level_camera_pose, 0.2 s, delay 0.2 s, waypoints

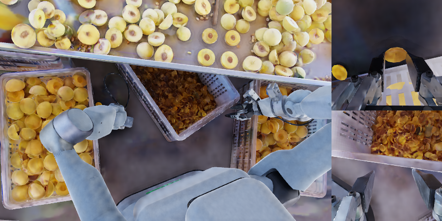R 453 1137 198, -54 84 2, 63 39 67, 52. L -80 1426 172, -19 98 2, -15 -1 -99, 27. Camera 1455, 15 97 17, 99 -16 0
R613784300446584502563539567052 L480856293481598502485499401027

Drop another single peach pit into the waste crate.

R613784300445584503563539567052 L490834294498600503485502401000
